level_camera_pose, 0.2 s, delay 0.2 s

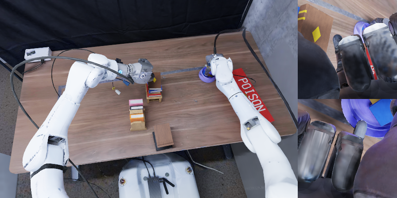R 349 990 662, 19 98 -11, -38 -3 -92, 37, tips -55 -141 240, -50 -187 240, -25 -147 137, -3 -149 134, 15 -155 126. L -35 797 533, 0 57 82, 100 0 0, 80, tips -83 121 228, -86 216 227, -35 153 129, -16 156 127, 5 164 120. Camera 1038, 0 90 44, 100 0 0
R587748415519598489462497408037t500500500i500500500m500500500r500500500l500500500 L491699383500557582600500500080t500500500i500500500m500500500r500500500l500500500

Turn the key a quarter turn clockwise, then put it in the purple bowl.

R587741416519598489462497408040i500501500 L491699383500557582600500500082
